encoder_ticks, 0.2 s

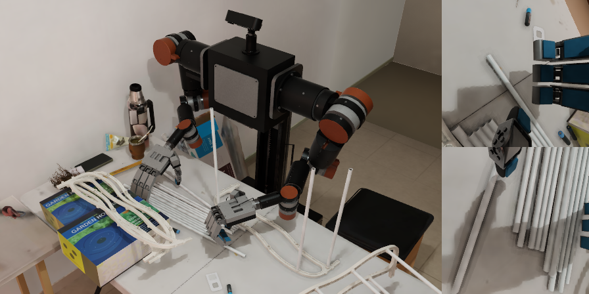R joints 92 -100 38 77 -72 -46 -109, 344 -184 36, -23 -5 -97, -89 42 19, 142, tips -102 -34 149, -166 -203 125, -135 -219 125, -104 -235 124. L joints -68 -110 -106 106 -79 -49 -75, 425 235 88, 3 6 -100, 100 2 3, 14, tips -100 71 132, -86 95 121, -61 110 119, -33 122 111. Camera 1417 1106 1380, -62 -55 -56, -67 75 0
3090,906,2480,2919,1229,1529,812,142,-102,-34,149,-166,-203,125,-135,-219,125,-104,-235,124,1272,793,841,3255,1148,1490,1190,14,-100,71,132,-86,95,121,-61,110,119,-33,122,111

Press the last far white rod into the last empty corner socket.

3114,884,2442,2884,1235,1508,825,142,-102,-34,149,-167,-204,124,-135,-219,125,-105,-236,123,1267,823,869,3257,1155,1531,1152,15,-99,71,132,-87,95,122,-61,110,119,-33,121,110
